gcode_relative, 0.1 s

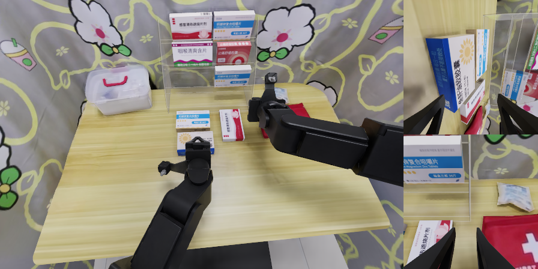R 614 -158 111, 82 2 -57, 2 -100 -1, 26. L 465 42 74, 86 3 -51, 51 1 86, 67. Base. Camera 219 28 577, 51 0 -86, -1 -100 -1

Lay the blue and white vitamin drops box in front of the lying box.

T1 G91 G1 X0.0 Y0.0 Z0.0 A0.0 B0.0 C0.0 S27.8
T2 G91 G1 X-0.5 Y-0.3 Z3.1 A0.0 B0.0 C0.0 S67.7
